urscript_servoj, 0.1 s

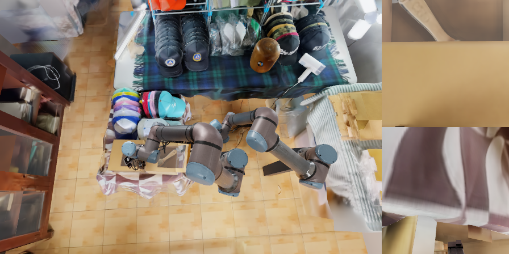R joints 147 -24 87 -196 -36 -40, 110 564 32, -46 78 -42, -86 -51 0, 0. L joints 161 -65 108 -129 -91 -13, 59 808 96, -1 -7 -100, -100 9 0, 87. Camera -180 516 1456, 31 -1 -95, -5 -100 0
servoj([2.5678, -0.4204, 1.5261, -3.4241, -0.6279, -0.6990]) # right
rq_move(254) # right
servoj([2.8021, -1.1342, 1.8847, -2.2444, -1.5865, -0.2299]) # left
rq_move(2) # left

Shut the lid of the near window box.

servoj([2.5008, -0.5447, 1.5827, -3.1324, -0.5666, -0.9588]) # right
rq_move(0) # left
